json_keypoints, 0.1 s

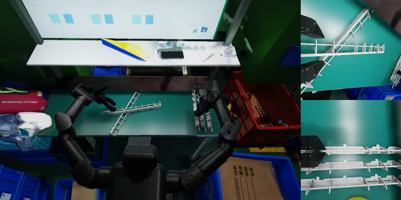R 540 -419 50, 18 0 -98, -1 -100 0, 5. L 557 232 88, -4 -63 -78, -92 -27 27, 58. Camera -148 -44 1255, 56 0 -83, 3 -100 2
{"right": {"points": [518.7, -418.7, 168.2, 540.2, -405.8, 50.2, 540.0, -431.2, 50.1]}, "left": {"points": [562.6, 307.4, 181.2, 521.5, 221.4, 98.6, 593.3, 242.3, 77.6]}}

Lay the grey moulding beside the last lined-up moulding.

{"right": {"points": [518.3, -418.8, 155.7, 539.1, -400.2, 37.5, 538.8, -438.2, 37.6]}, "left": {"points": [562.4, 307.3, 181.4, 521.1, 221.3, 98.9, 593.3, 242.3, 77.8]}}
